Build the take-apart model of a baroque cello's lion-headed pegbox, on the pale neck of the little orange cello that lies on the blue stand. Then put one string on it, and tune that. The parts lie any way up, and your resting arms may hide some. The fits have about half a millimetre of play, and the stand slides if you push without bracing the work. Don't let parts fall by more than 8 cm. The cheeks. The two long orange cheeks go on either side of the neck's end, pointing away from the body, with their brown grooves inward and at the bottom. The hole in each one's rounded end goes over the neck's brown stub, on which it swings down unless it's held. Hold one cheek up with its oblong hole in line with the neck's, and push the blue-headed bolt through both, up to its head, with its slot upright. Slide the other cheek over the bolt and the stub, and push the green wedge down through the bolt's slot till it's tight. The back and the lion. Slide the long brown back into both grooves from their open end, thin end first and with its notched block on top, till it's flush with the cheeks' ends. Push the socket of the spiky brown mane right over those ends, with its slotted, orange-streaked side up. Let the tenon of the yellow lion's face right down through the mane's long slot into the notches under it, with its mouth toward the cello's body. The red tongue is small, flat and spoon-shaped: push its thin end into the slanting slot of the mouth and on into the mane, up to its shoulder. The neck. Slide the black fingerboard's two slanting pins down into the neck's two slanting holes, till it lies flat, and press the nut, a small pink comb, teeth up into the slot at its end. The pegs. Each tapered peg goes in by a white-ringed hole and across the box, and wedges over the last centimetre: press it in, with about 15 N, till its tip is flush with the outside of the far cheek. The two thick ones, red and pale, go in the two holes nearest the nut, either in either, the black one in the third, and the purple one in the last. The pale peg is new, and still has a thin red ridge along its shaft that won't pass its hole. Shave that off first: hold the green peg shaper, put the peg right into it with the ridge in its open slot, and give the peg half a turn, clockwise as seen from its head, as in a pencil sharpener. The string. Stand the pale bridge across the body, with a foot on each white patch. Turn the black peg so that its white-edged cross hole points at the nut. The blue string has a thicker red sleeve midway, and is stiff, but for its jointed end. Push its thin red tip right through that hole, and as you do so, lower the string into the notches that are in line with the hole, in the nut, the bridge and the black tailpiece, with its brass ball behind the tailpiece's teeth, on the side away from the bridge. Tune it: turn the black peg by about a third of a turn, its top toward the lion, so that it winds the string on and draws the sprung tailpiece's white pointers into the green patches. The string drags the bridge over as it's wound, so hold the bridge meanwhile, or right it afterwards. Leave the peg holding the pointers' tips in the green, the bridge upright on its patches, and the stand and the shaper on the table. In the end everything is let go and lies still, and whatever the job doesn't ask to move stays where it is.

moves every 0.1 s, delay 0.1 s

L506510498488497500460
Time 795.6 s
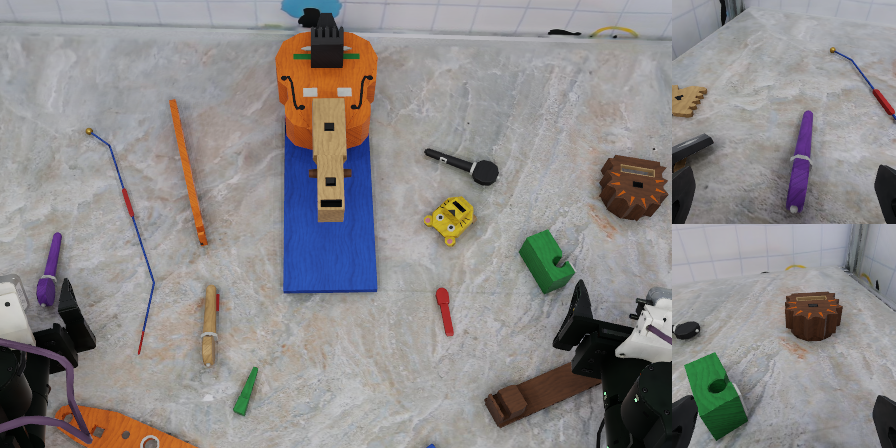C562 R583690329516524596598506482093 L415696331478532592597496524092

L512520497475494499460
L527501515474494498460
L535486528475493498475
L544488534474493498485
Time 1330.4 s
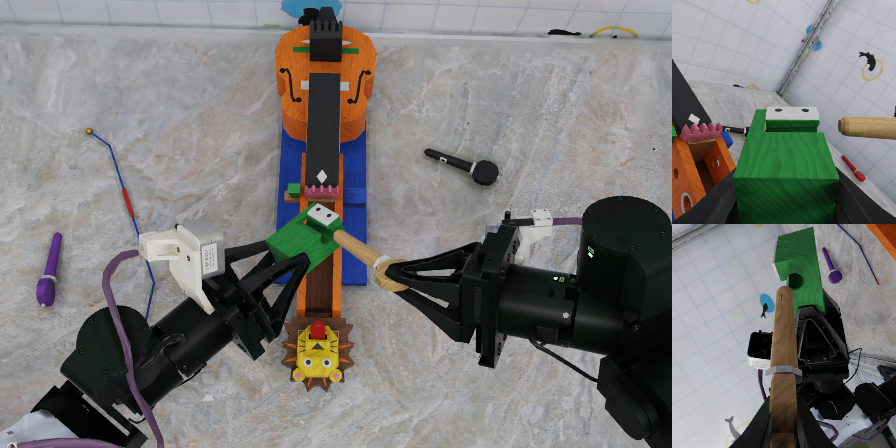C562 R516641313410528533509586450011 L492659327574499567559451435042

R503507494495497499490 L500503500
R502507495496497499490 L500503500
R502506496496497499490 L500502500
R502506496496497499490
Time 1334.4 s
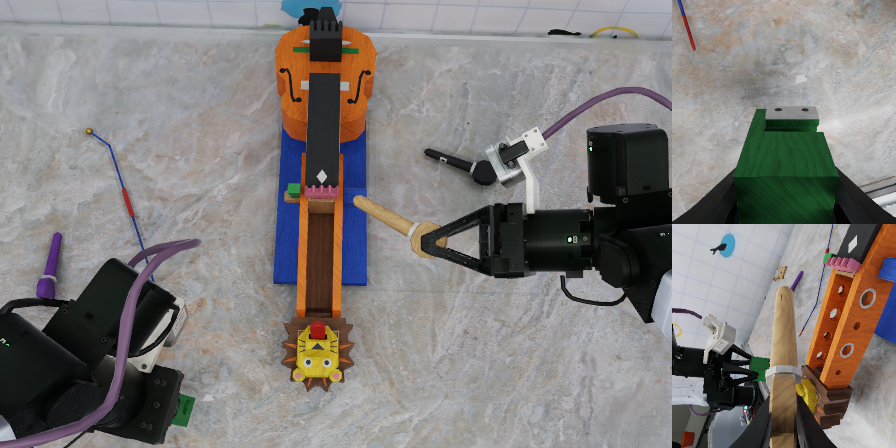C562 R526659331408536513537578550011 L456687296511599511596492474042

R514526507537473493490 L481529488489500513490
R514527507536473493490 L483531488491501510490
R513529508535474494490 L484525487492501508490
R514531509535474493490 L486517489493501507490
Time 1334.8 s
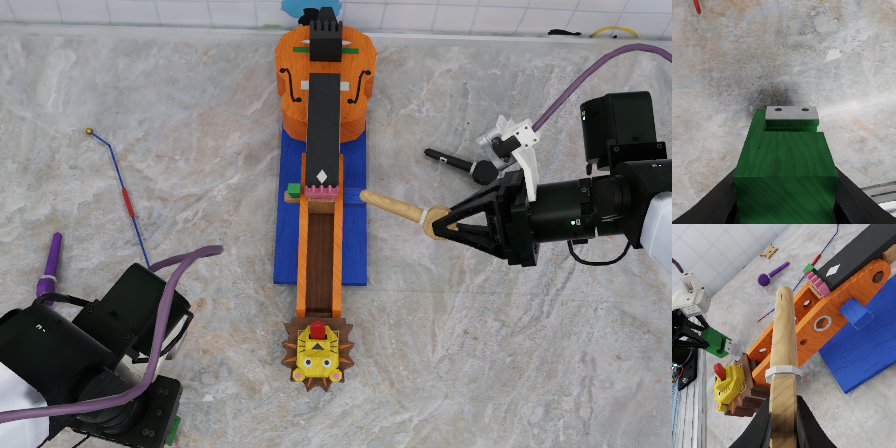C562 R530666339409542506527546584011 L454694294505600505597497474042

R515535510533476493490 L488510491494501506490
R515538511531478492490 L487509491494501507490
R513536508525482493490 L487509490493501507490
R511534505519485494490 L487509490493501507490
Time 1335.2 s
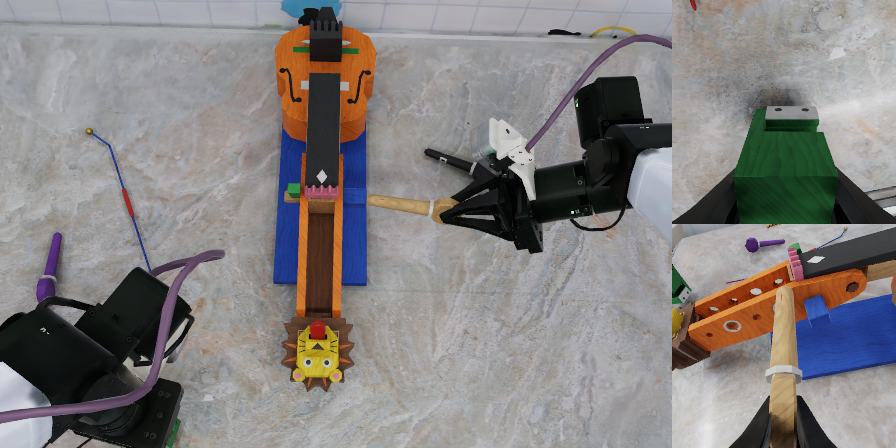C562 R533677346413548504510509599011 L454694294505600505597497474042

R509526500510490497490 L487509490493501507490
R507520498503494499490 L487509490493500507490
R505513494498497500490 L489508491494500506490
R503509492495498501490 L490505492495500504490
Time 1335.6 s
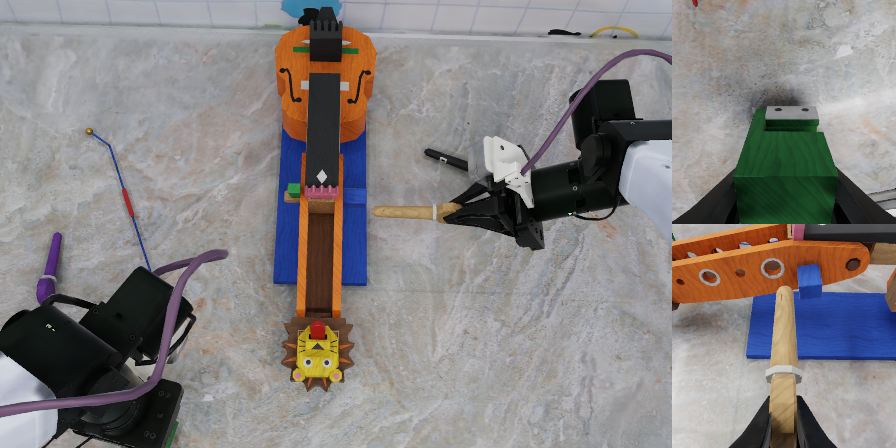C562 R535683348414552504502495600011 L453696294502600503597499474042

R502506491494499501490 L493502492497500503490
R502506491493500502490 L495501494497500502490
R502507489491500502490 L497500495
R502507489491500502490 L499500497
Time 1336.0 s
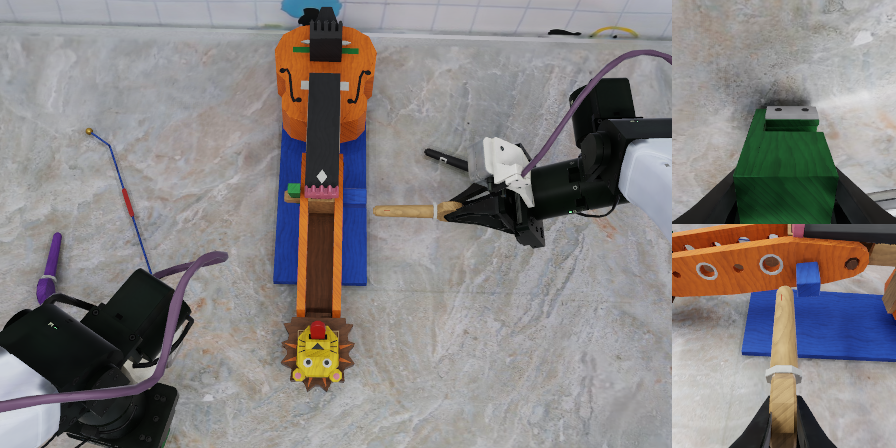C562 R536683349415552504500494600011 L451696292500600500597500474042

R502506489491500502490 L500500498
R501503491493500502490
R499500493495500502490
R498499495497500502490
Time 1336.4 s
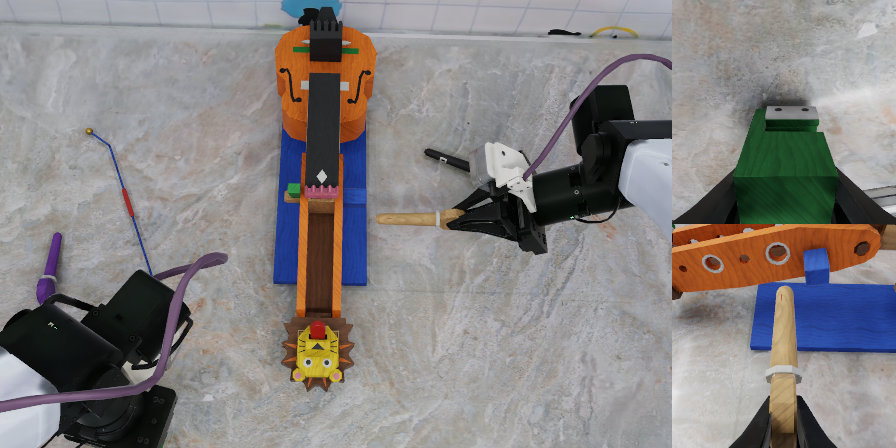C562 R536684347415552501501499600011 L451696292499600500596501474042

R498498497
R499499498
hold
hold
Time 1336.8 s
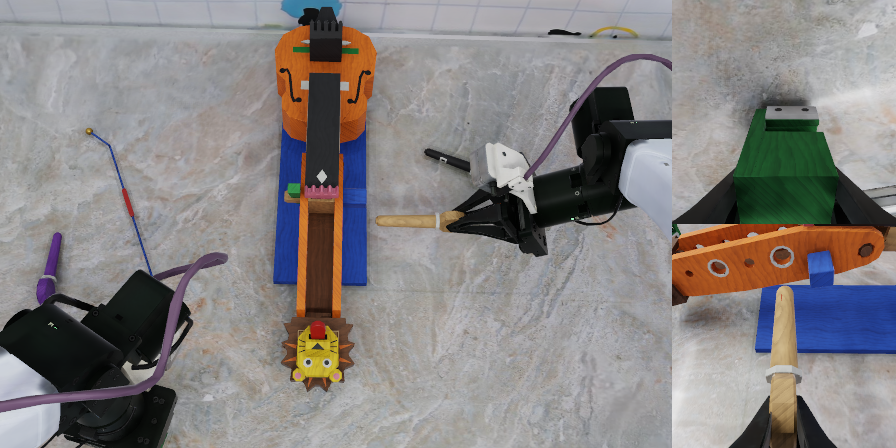C562 R536684347414551500501500600011 L451696292499600500596501474042

hold
hold
L501502500
L502505499500501500490
L502507499
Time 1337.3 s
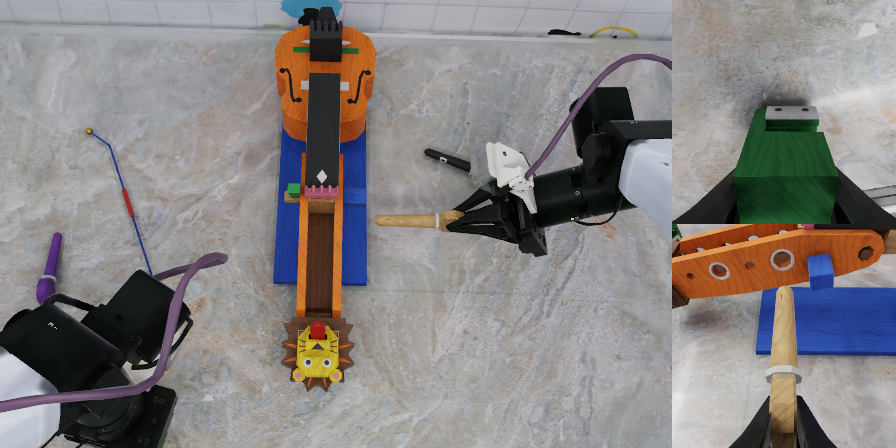C562 R536684347414550500501500600011 L451697292499600499596501474042

L502509501
L503508504
L504509505503500498490
L500500500500500500490
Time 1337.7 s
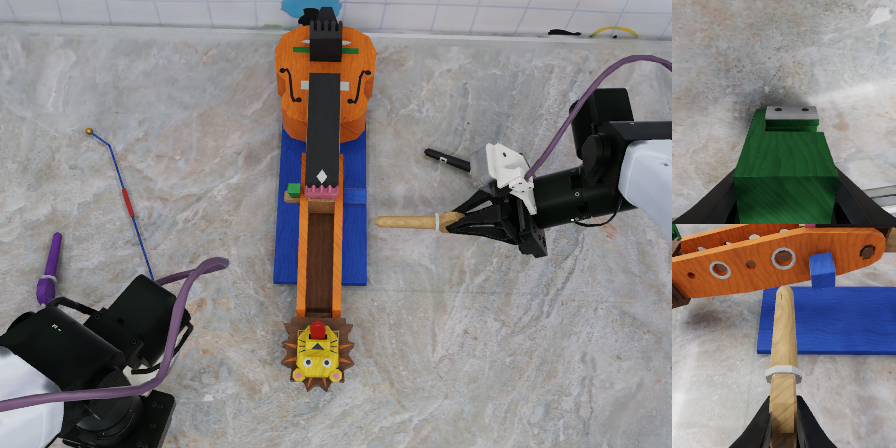C562 R536684346414550500501501600011 L450698291498600497596501474042

L500500500
L501499501
L501498501
L501497500
L501497500
R493500502 L501497501501500500514
R487500503 L501497501501500500512
R482499503 L501497501501500500511
R480498504 L501498501
R477498502 L499485498499501500500
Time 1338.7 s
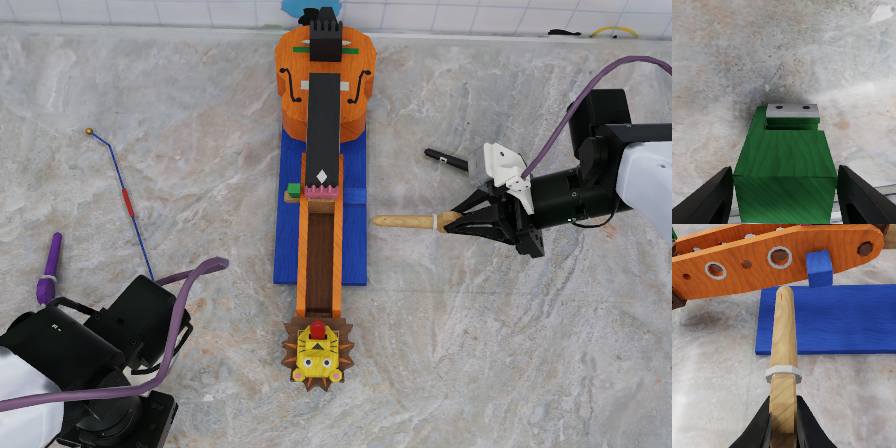C562 R534685347414550500502503600011 L450698290498600497596502474053

R478496502 L498472494497501501500
R485495502503500500490 L505463506500501498500
R490493502504499499490 L511462517502500495500
R494491503505499499490 L522465536504500491500
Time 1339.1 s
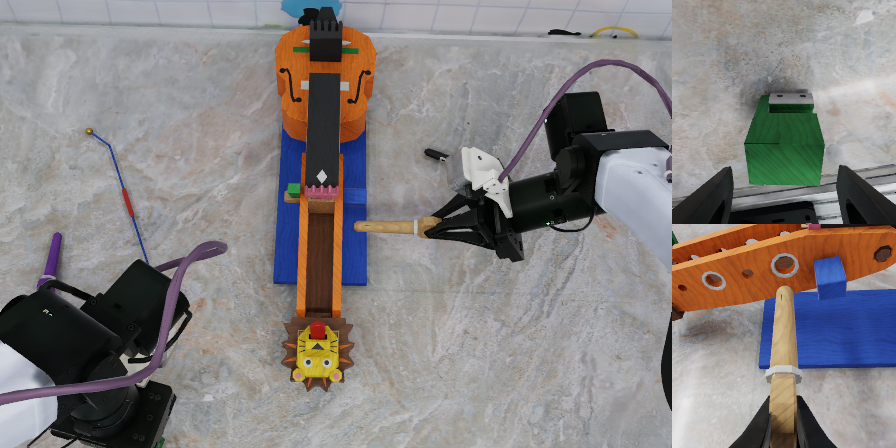C562 R530686346413550499501505600011 L451688293499600499596501474053

R494491503505499499490 L530470551504500488500
R494491503505499499490 L536473562505500486500
R494491503505499499490 L539474564505500484500
R494491503505499499490 L542473566507501483500
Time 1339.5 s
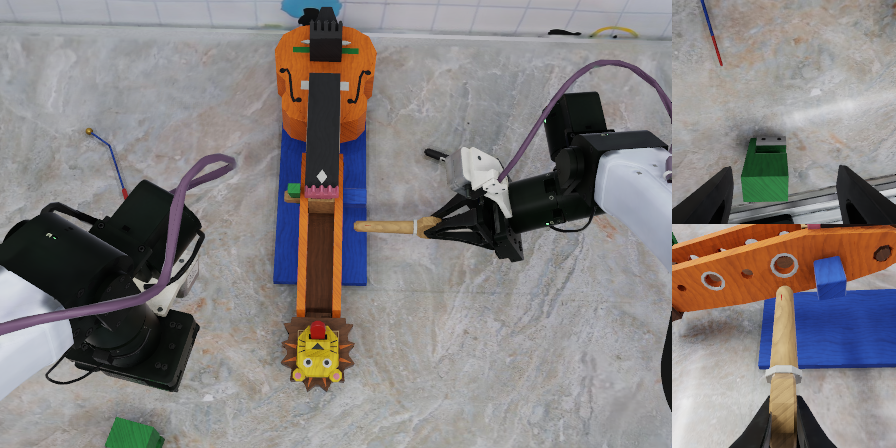C562 R529686346413550498501505600011 L462678313509599504597492475053

R495491503505500499490 L544473568508501481500
R497491503505500499490 L546474570510501480460
R500492503504501499490 L548474572512501479460
R501495502 L552473575514502476466
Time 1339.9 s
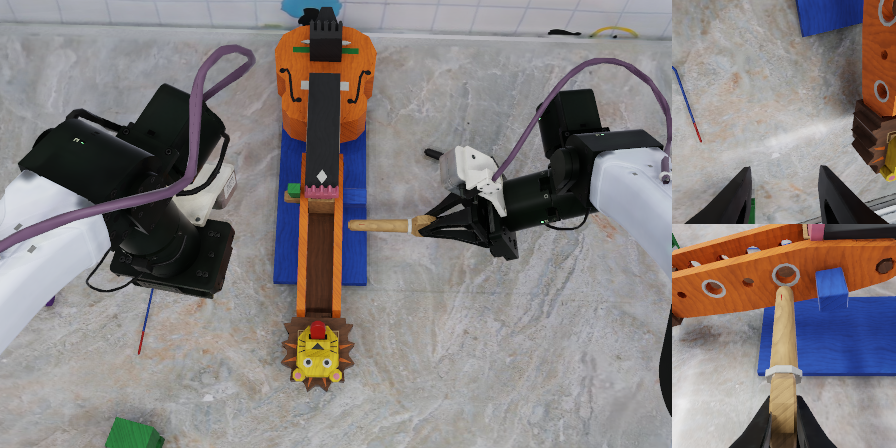C562 R528684346413550500501501600011 L475670332524596511595479475008

L556471580517502474486
R501503500 L559472578520503472500
R501503499 L562474575523504471500
R501503498 L554488559519504475500
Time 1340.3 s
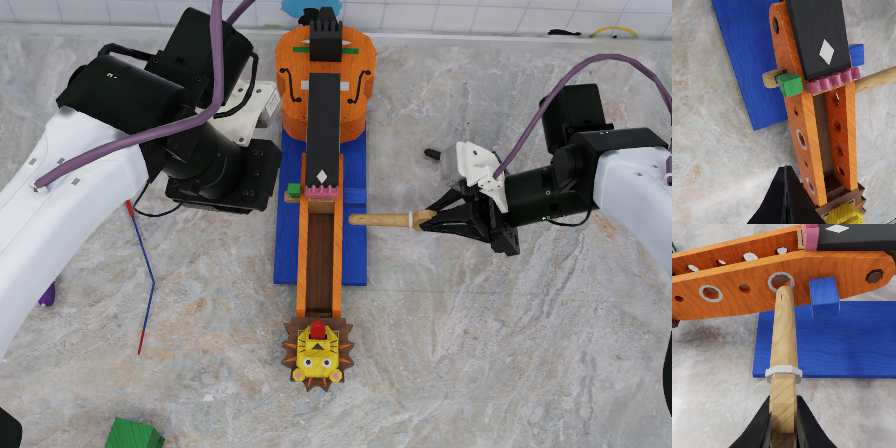C562 R528684347414551501501500600011 L488666349541588522589466470000

R501502498 L547499547516503480500
R500502499 L536509531510502486500
L526517520505502491500
L520515512503502494500
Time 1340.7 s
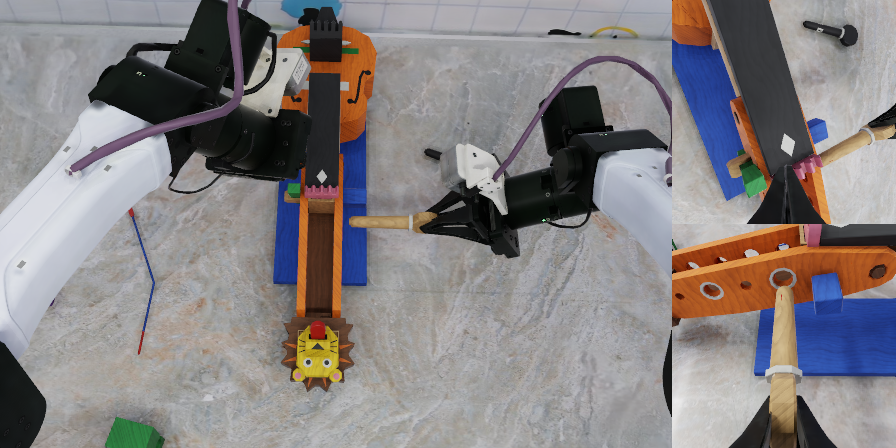C562 R528684346414551501501501600011 L495669358550582529585460466000

L517509510503502494500
L514503509504501494500
L513500510504501494500
L512500509504501494500
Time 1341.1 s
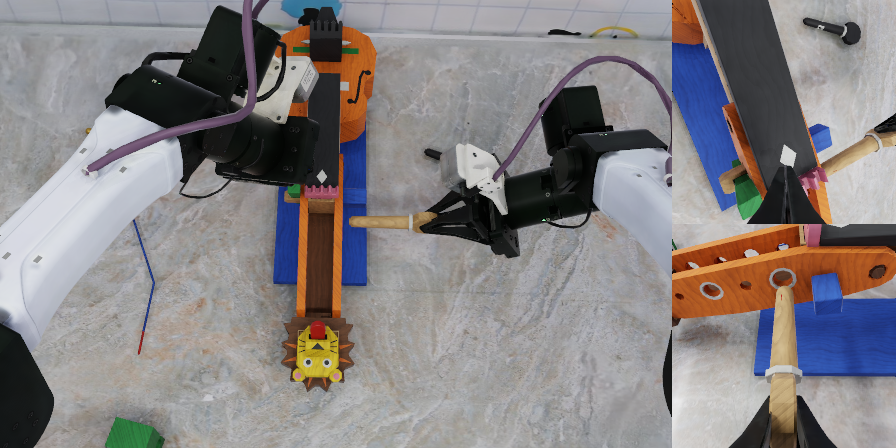C562 R528684346414551501501501600011 L496671359550582529585459466000

L512499509504501494500
L511500508503501495500
L509498507503501496500
L506498506502501497500
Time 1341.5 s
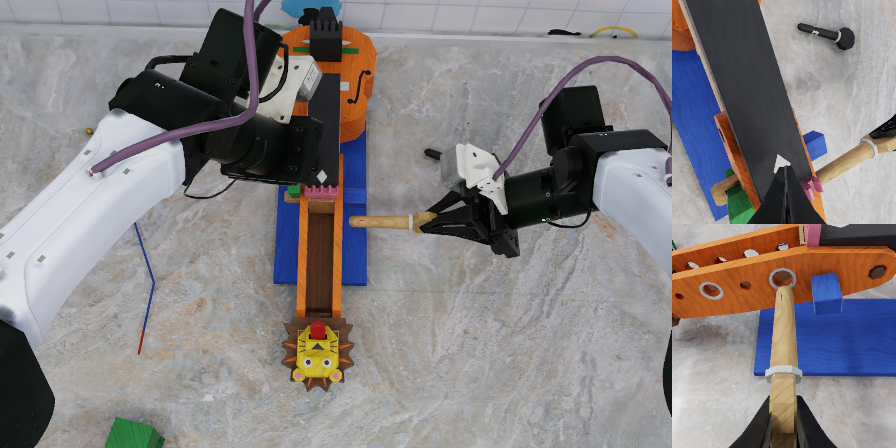C562 R528684346414551501501501600011 L498671360553579530583457465000

L503499504
L501499502
hold
hold
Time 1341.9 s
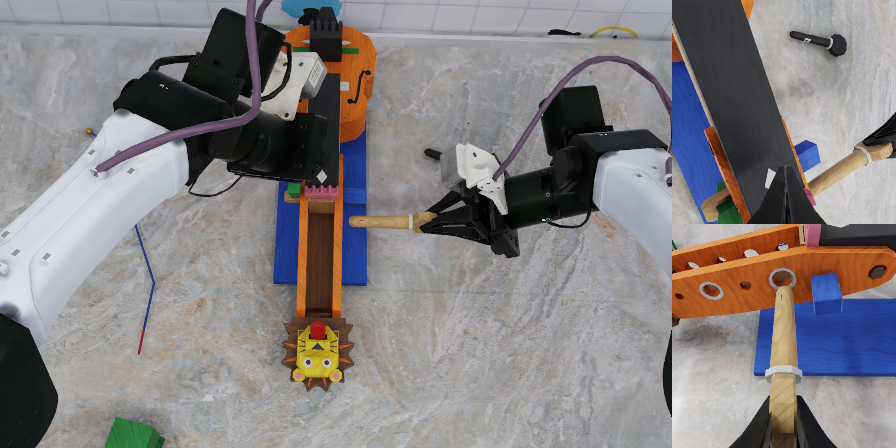C562 R528684346414551501501501600011 L500671361555578530582456464000

hold
R497499499
R494499498
R495499498
R496498499
R499496501
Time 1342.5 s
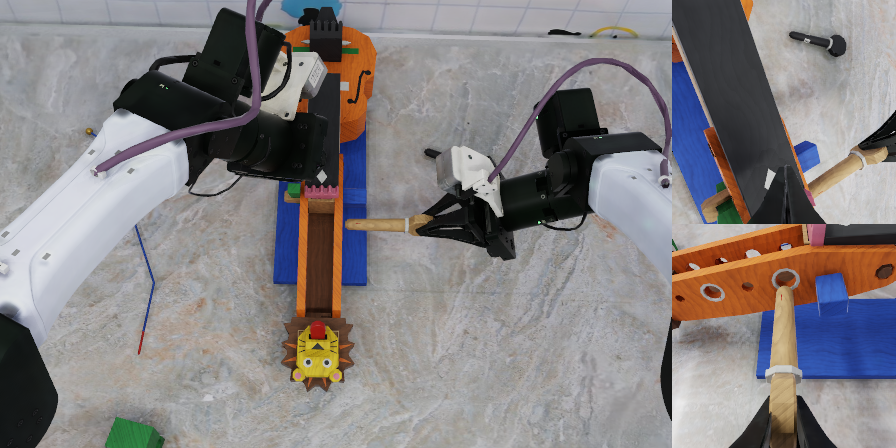C562 R527685346414551500501502600011 L500671361555578530582456464000

R500496501
R500496500
R500496500
R500496500
R500497500
hold
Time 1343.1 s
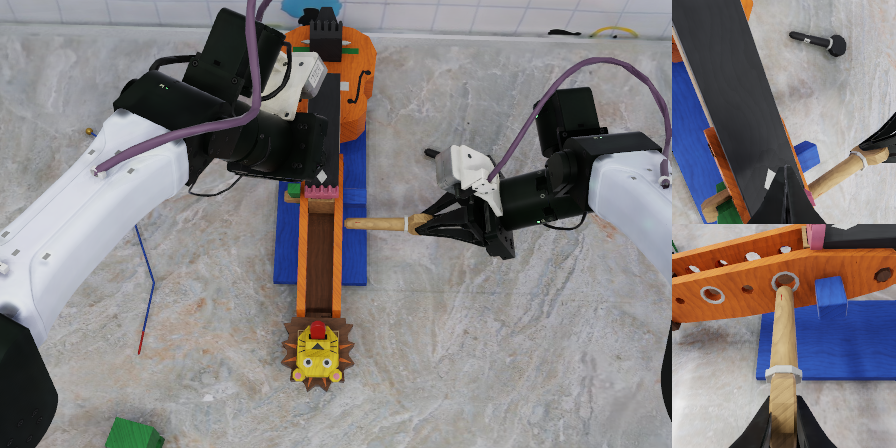C562 R527684346414551500501501600011 L500671361555578530582456464000

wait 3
L497505502
L494509504500499501500
L494512502
L495514500499499502500
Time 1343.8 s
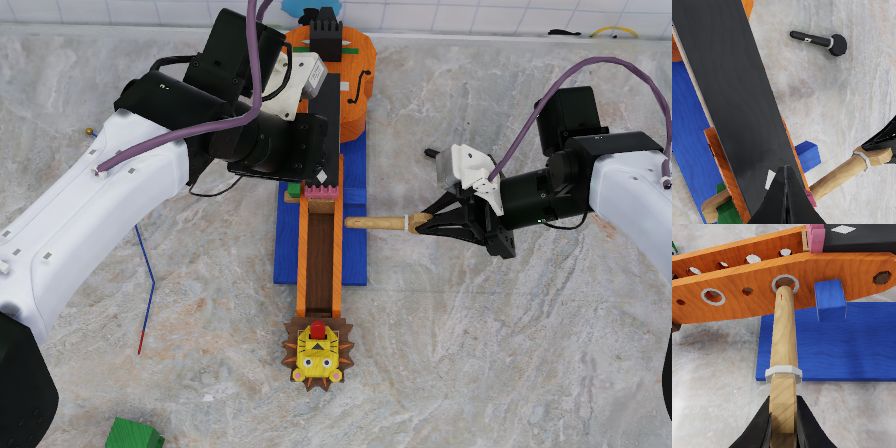C562 R527684346414551500501501600011 L499672360554579529583456465000

R498500501 L491522495496499504500
R497500501 L487528491493498507500
R497500501 L478546480486497513500
R497500500 L470561471479497518500
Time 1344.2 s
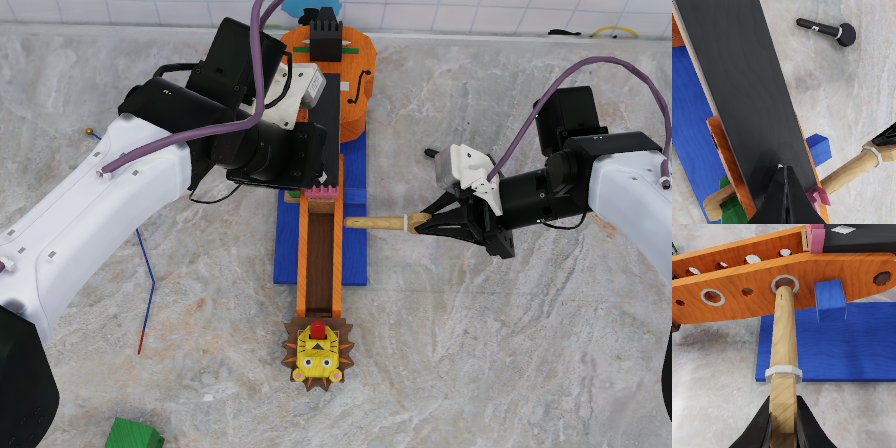C562 R527684346414551500501501600011 L499675359553580528583456466000

L460579457471496524500
L450597443464496530500
L443607433459496533500
L437617424454496537500
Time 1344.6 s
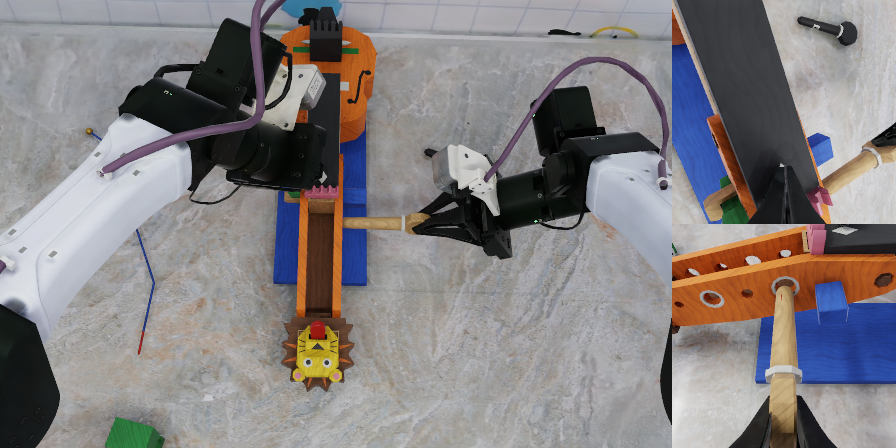C562 R526684346414551500501501600011 L499675359553580527583456466000

L439615427455496536500
R498500500 L441612428457496535500
L441609428457496534500
L441610428457496534500
R499500501 L441610428457496535500
R499500502 L441609428457496535500
R495500501 L440610428457496535500
R491500501 L440610428457496534500
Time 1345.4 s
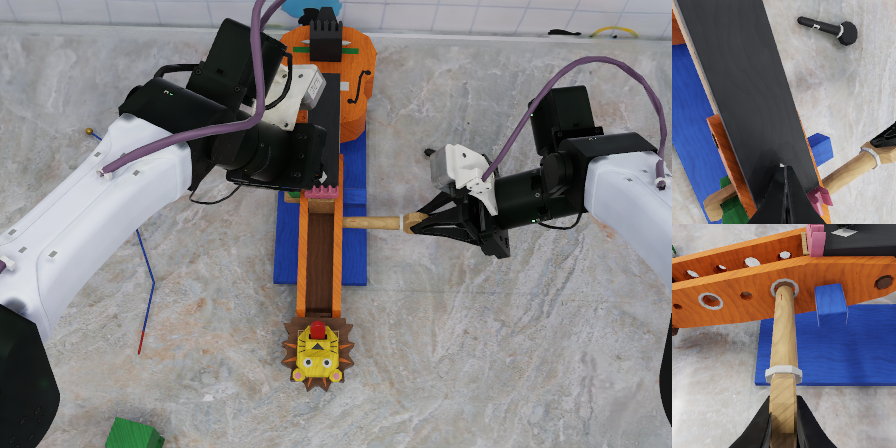C562 R525684346414551501501501600011 L499675359553580527583456466000

R492501501 L441609428457496534500
R494502500 L440610428457496535500
R499502500 L441610428457496535500
L441610428457496534500
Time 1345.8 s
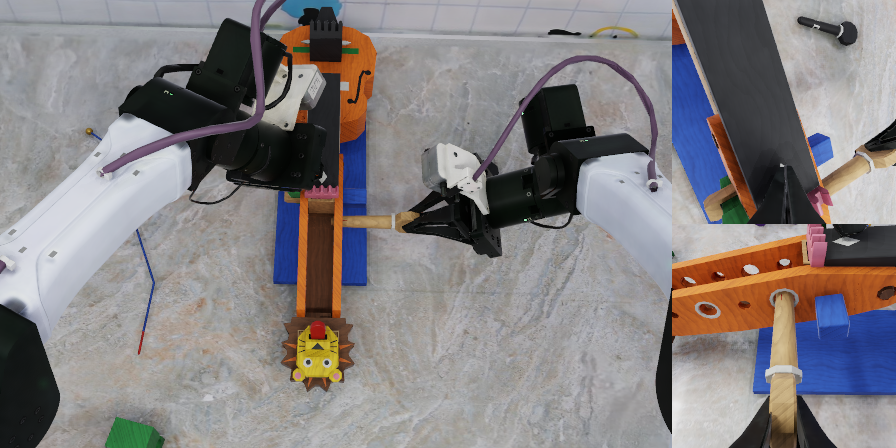C562 R523684346414551501501501600011 L499675359553580527583456466000

L441610428457496534500
L440610428457496535500
L441609428457496535500
L441609428457496534500
R496500502500501501490 L441610428457496534500
R491500503 L441610428457496535500
R485499503 L440610428457496535500
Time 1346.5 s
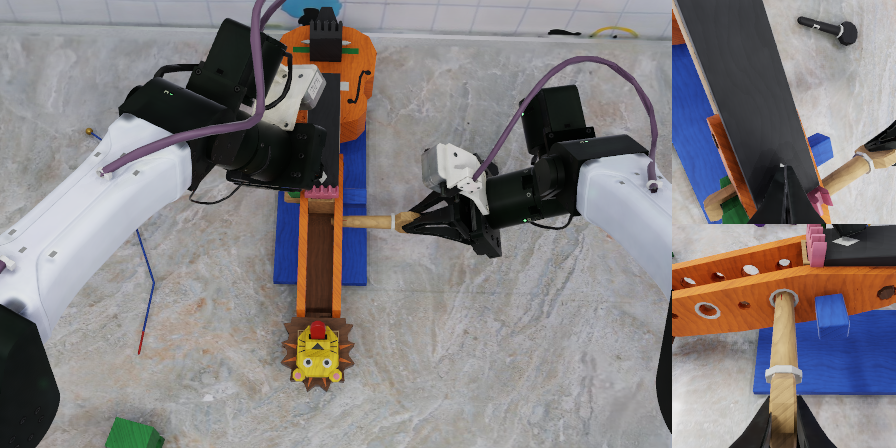C562 R523684346414550501502501600011 L499675359553580527583456466000

R481499504 L440610428457496535500
R481498502 L441610428457496534500
R481498501501499501490 L441609428457496534500
R485497499501499502490 L441610428457496535500
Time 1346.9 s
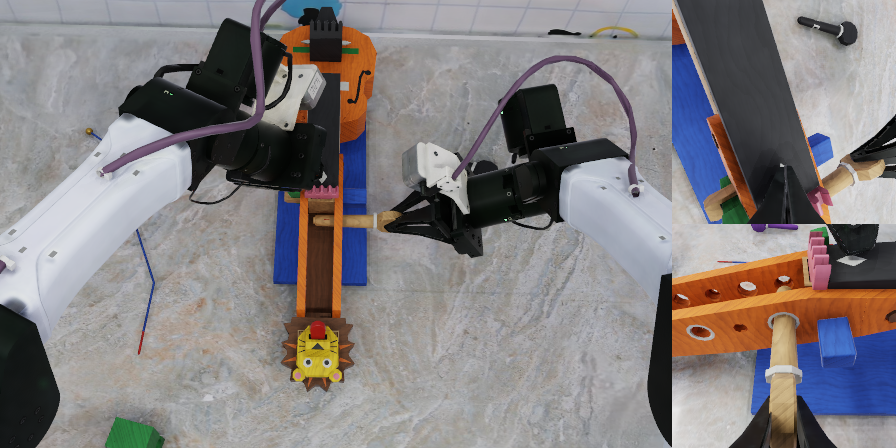C562 R517684346414550501502501600011 L499675359553580527583456466000

R486497498502498503490 L440610428457496535500
R486495498502497503490 L440609428457496534500
R485494498502496503490 L440609428457496534500
R483494497502496503490 L441610428457496535500
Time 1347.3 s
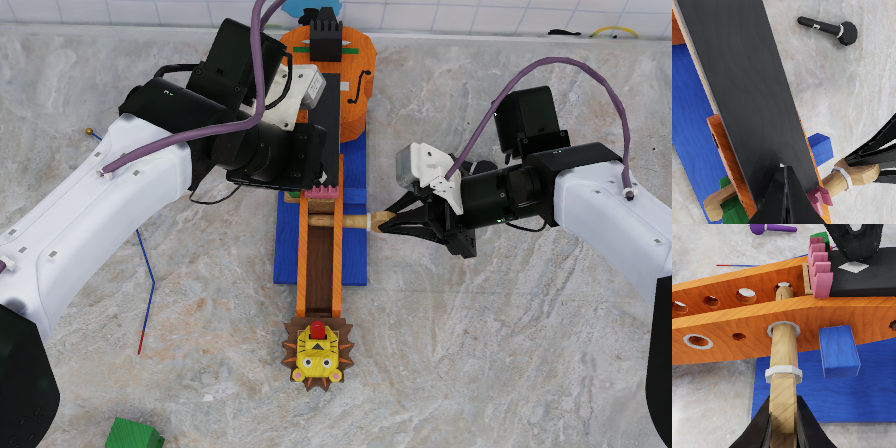C562 R516684346413550501502501600011 L499675359553580527583456466000

R481494497502496503490 L441610428457496535500
R483494497502496503490 L440610428457496534500
R484494497502495503490 L441609428457496534500
R479490494503493506490 L453607428458499530500
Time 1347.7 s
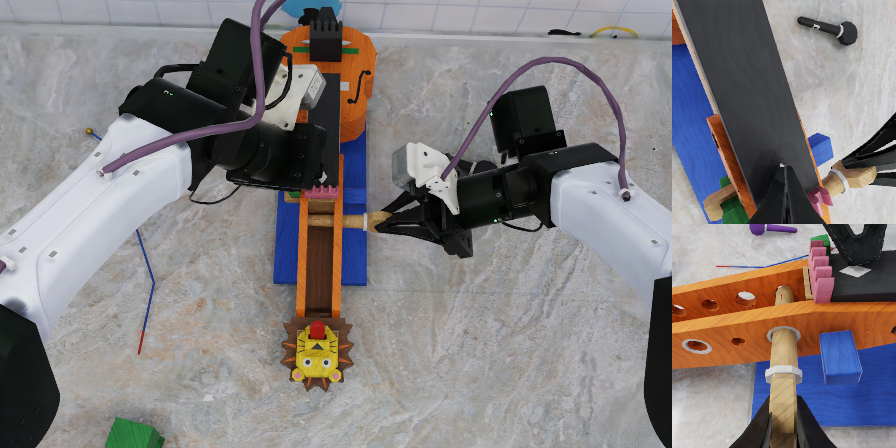C562 R515684346414550501502501600011 L499675359553580527583456466000

R473486491504491509490 L465605428459501526500
R469482489505489510490 L474603427460503523500
R465479486505487512490 L481600428460505520500
R460477483505486513490 L482600428461505520500
R456474480506484515490 L482601428461505521500
R458475481506485514490 L481601428461505521500
R462476481504485514490 L481601428461504521500
R464477479496486514490 L481601428461505521500
R466478477488486513490 L480601428461504521500
R466477479485487513490 L481601428461505521500
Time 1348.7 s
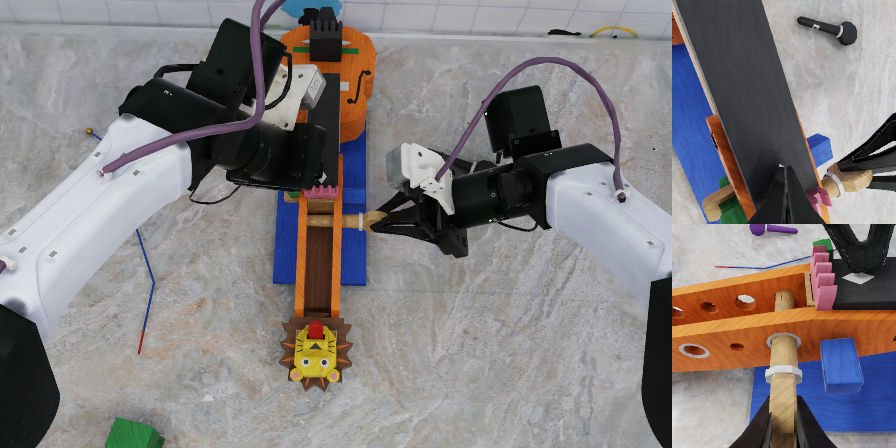C562 R514684346414551501502502600011 L499675359553580527583456466000

R465477481483487514490 L481601428461505521500
R465478483489487515490 L481601428461504521500
R465478485493487516490 L480601428461504521500
R462476488506487517490 L480601428461504521500
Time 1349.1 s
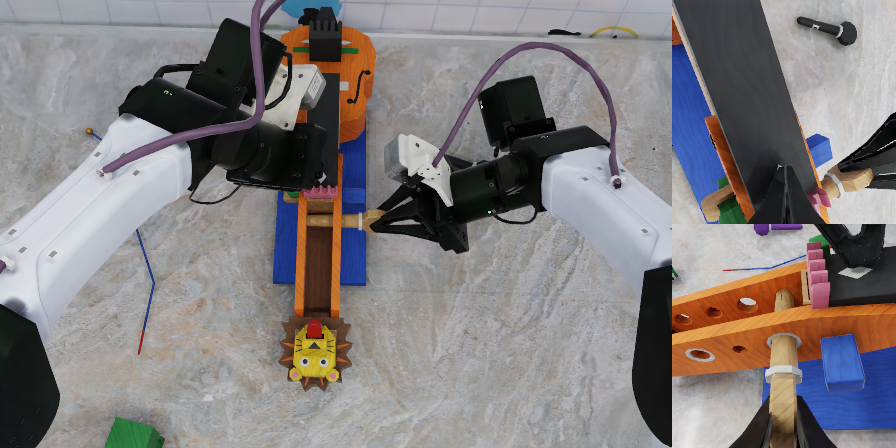C562 R514683346414551496502511599011 L499675359553580527583456466000

R460475490516486517490 L481601428461505521500
R460475489521486517490 L481601428461504521500
R461474488526486516490 L480601428461504521500
R462474485524486515490 L480601429461504521500
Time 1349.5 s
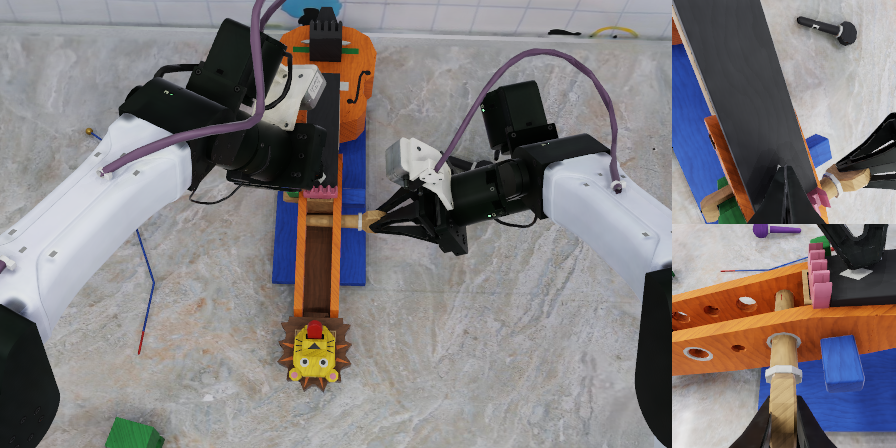C562 R514684346413549501502501600011 L499675359554580527583456466000

R462474482521485514490 L480601428461504521500
R464476480512485513490 L481601428461505521500
R466477478504485512490 L480601428461504521500
R466477479499485512490 L480601428461504521500
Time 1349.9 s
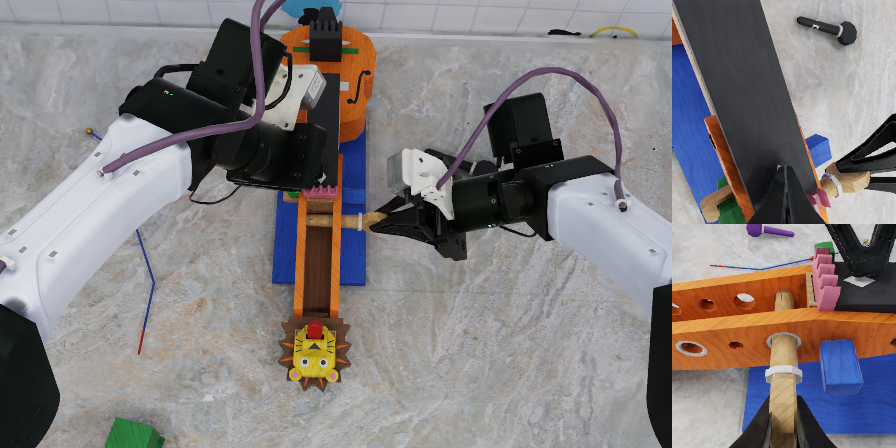C562 R514684346413549504502495600011 L499675359554580527583456466000

R466476480496485512490 L480601428461504521500
R465476482497485512490 L480601428461504521500
R465476483499485513490 L481601428461505521500
R476485489499490508490 L463605429460501528500
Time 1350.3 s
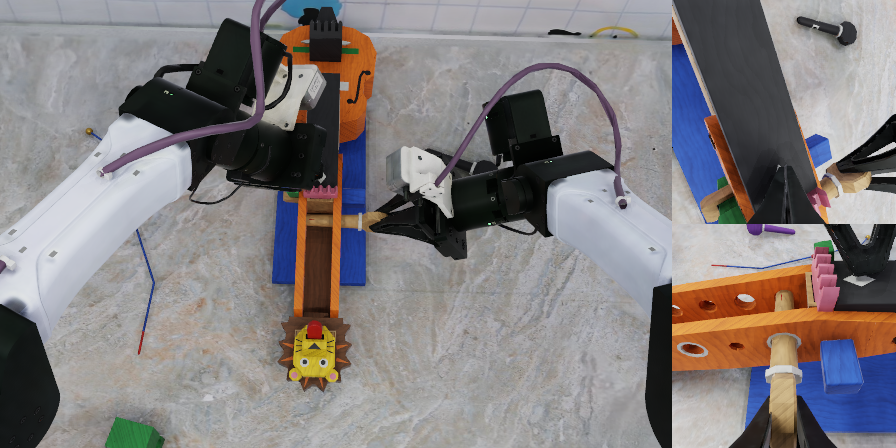C562 R514684346414550503502497600011 L499675359554580527583456466000

R486494495498495503490 L445609430458497534500
R495498499497497502490 L440609430458496535500
R504501504496500500490 L437610430457495535500
R502501503497500500490 L437610430457496535500
R501500503497499500490 L439610429457496535500
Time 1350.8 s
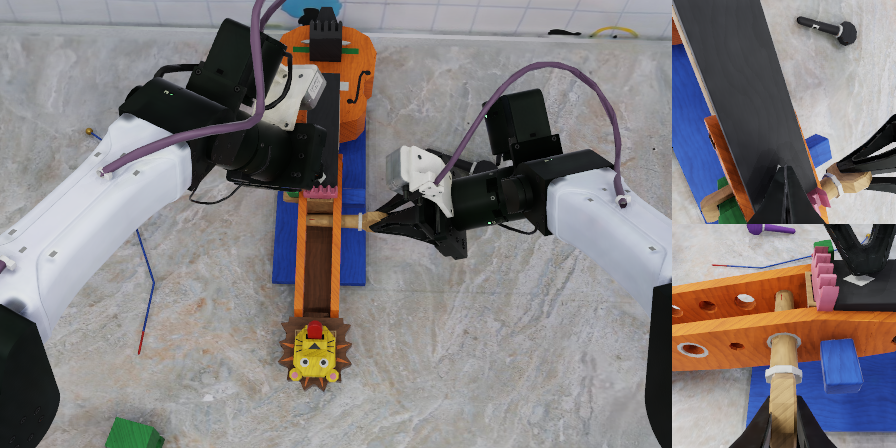C562 R514684346414551503502497600011 L499675359554580527583456466000

R500501503497499501490 L440610428457496535500
R501501503497499501490 L440609428457496535500
R500501503 L440610428457496535500
R500501502 L440609428457496535500
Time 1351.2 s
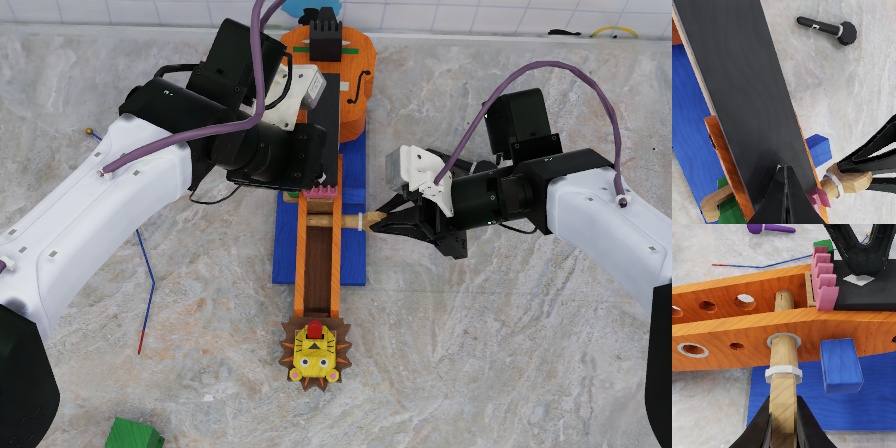C562 R514684346414551503502499600011 L499675359554580527583456466000

R499501502 L440609428457496535500
L440609428457496535500
L440609428457496535500
L440610428457496535500
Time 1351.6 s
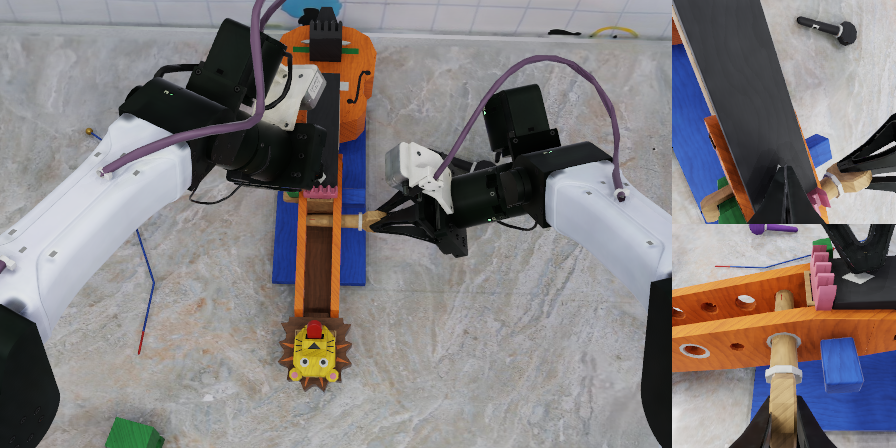C562 R514684346414551501502501600011 L499675359554580527583456466000

L440610428457496535500
L440610428457496535500
L440610428457496535500
L440610428457496535500
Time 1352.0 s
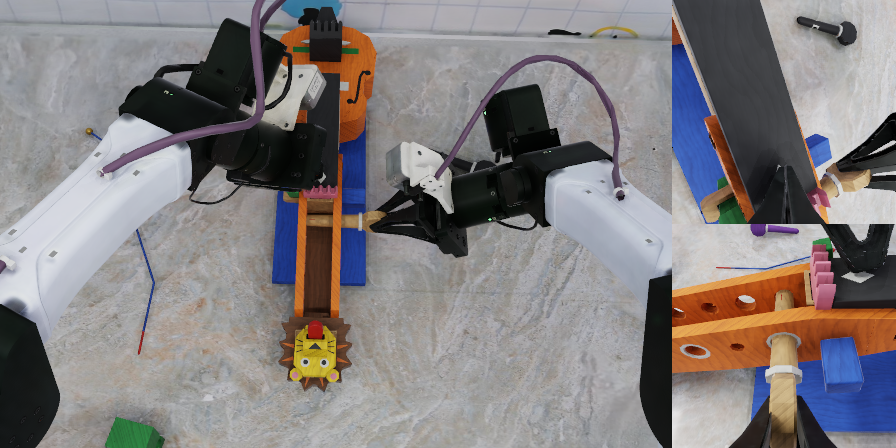C562 R514684346413550500501502600011 L499675359554580527583456465000

R499500500 L462579456472497522500
R497500499 L484549485487498510500
R498500499 L493523496496499504500
L501499505503500498500
R499500500501500500514 L496491500501500500500
R499500500501500500509 L491482495500500501500
R499500500501500500507 L490475495
L490469496
R512496494499499499500 L491473499503500500500
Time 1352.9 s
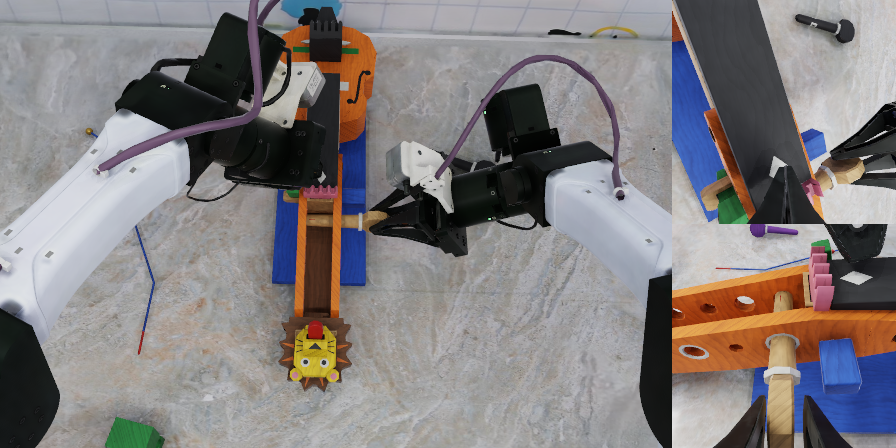C562 R514684347413550501501500600020 L499670359553580527583456466000

R526491489497498499500 L492480500503499500500
R538484490496499498500 L492488500
R546476494497501498500 L492487500
R551479507497508493535 L493487501503500500500
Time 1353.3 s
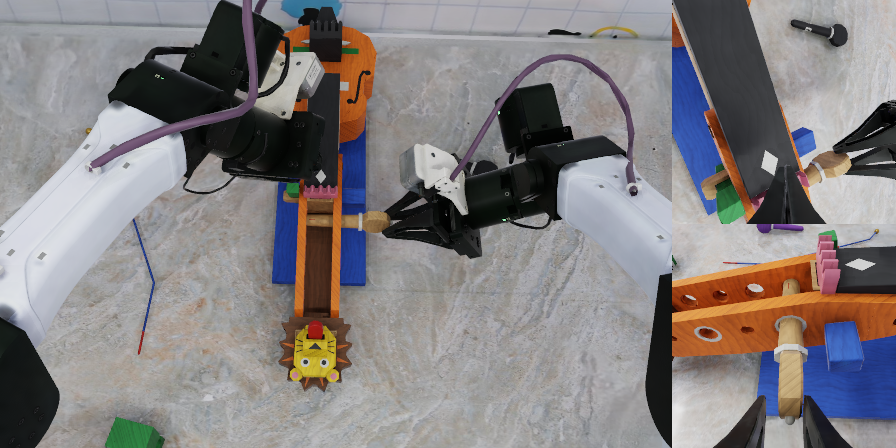C562 R522682347414551500501501600020 L498669359553580526583456466000

R551487513496514489535 L493487501503500500500
R551502524493524482519 L493486501503500500500
R554515534491532476500 L493486502504500500500
R555520538490537472500 L494487502504500499500
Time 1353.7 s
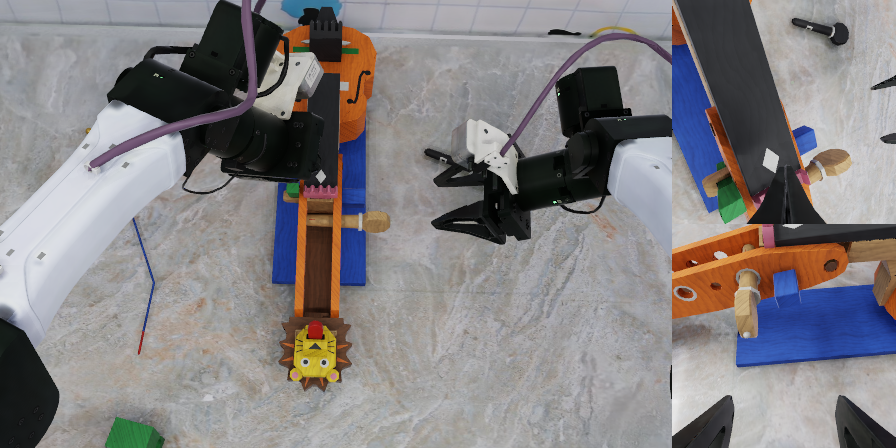C562 R535683353421560510518506598054 L498669359553581526583456467000

R557521542491539471500 L495488501503500499500
R557521543492539472500 L498488499503500499500
R557522543492538473500 L499490498
R550525538492533476500 L500493498
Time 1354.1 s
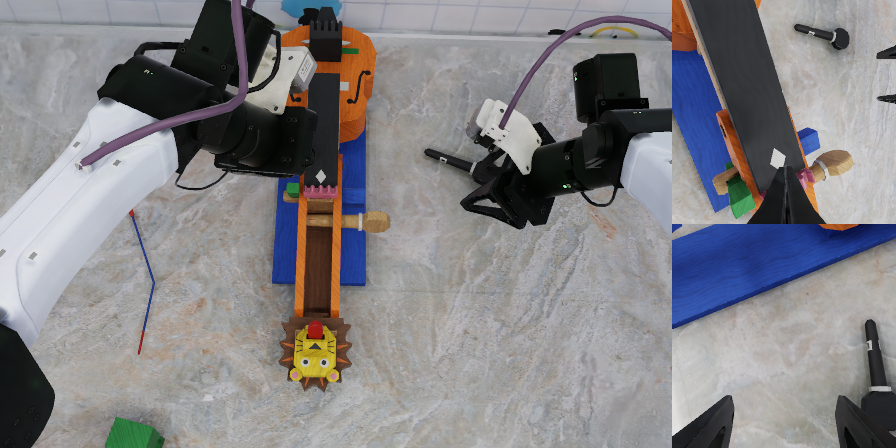C562 R547688364443578526548505587054 L497667359553580528583456466000

R544526531492529479500
R534520523494522484500 L501504500
R527512518496516488500 L501506500
R520506511498511491500 L501506500
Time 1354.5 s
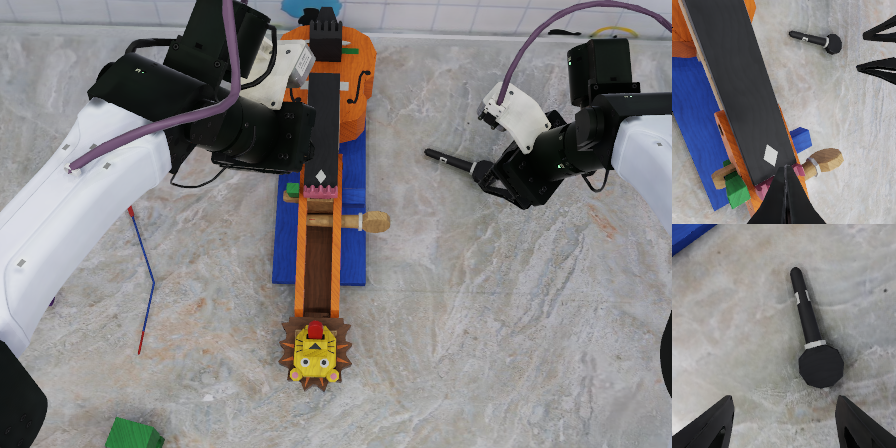C562 R554695372460586531565502576054 L496665359554579529583456465000

R516503505498508493500 L501506500
R514503501498507494500 L501506500
R513503501498506495500 L501505500
R512502501498505495500 L501505500
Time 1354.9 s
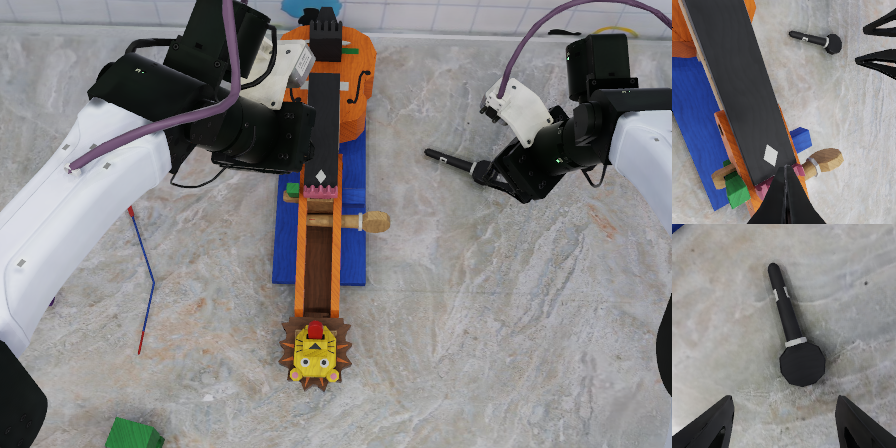C562 R555695373463587532567501574054 L496665359554579529583456465000

R512502500498505495500 L501505500
R510502500498504496500 L501505500
R508502499498503497500 L501504500
R505502499 L501503501
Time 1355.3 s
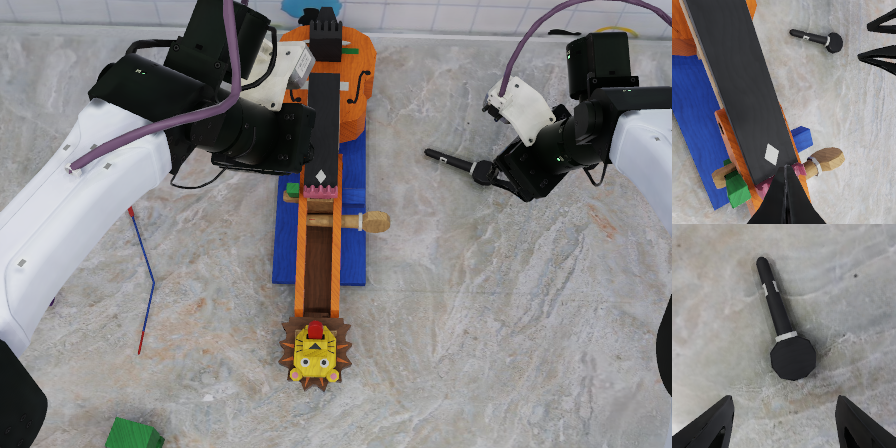C562 R557695374467589533569499572054 L496665359554579529583456465000

R504502499 L501503501
R502502499 L500503501
L500503501
L500502501
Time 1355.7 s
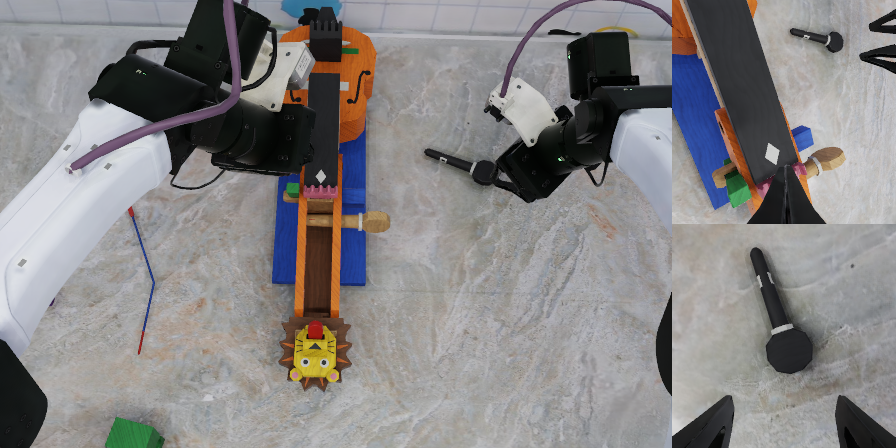C562 R558696374468589532570499571054 L496666359554579529583456465000

L501501501
L501501502
L501501502
hold
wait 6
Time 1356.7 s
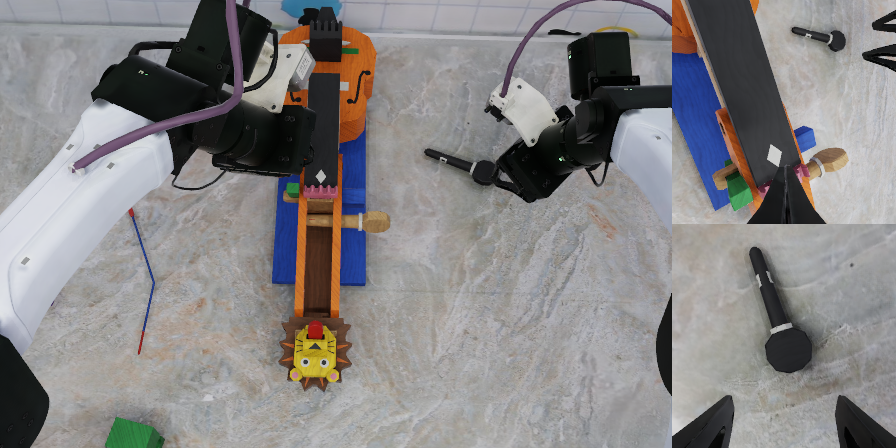C562 R558696374468589532570499571054 L496666359553580529583457466000

L500498500
L500498500
R496508506501499501500 L500498500
R492516513502498502500 L500498500
R489524516502498503500
R487524519503498503500
